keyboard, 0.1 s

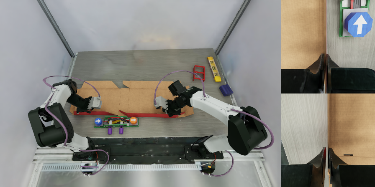R 160 797 319, -42 91 -2, 3 3 100, 2. L -314 795 338, 43 90 -3, -3 -2 -100, 3. Camera 853, -1 87 50, 100 2 0

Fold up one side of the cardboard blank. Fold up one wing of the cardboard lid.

R> x2 L> x3
